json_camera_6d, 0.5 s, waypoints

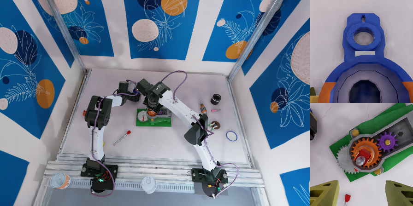R -13 17 946, -5 25 97, 84 54 -10, 47. L -163 -74 1194, 28 -22 94, 92 35 -19, 89. Camera 991, 3 -55 -84
{"right": {"position": [-0.013, 0.017, 0.946], "rotation": [0.546, -0.804, 0.236, 0.836, 0.540, -0.096], "gripper": 0.047}, "left": {"position": [-0.163, -0.074, 1.194], "rotation": [0.286, -0.911, -0.296, 0.916, 0.351, -0.193], "gripper": 0.089}}

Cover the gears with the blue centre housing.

{"right": {"position": [-0.014, 0.017, 0.946], "rotation": [0.542, -0.806, 0.238, 0.838, 0.537, -0.091], "gripper": 0.047}, "left": {"position": [-0.156, -0.078, 1.193], "rotation": [0.277, -0.905, -0.324, 0.918, 0.349, -0.189], "gripper": 0.090}}
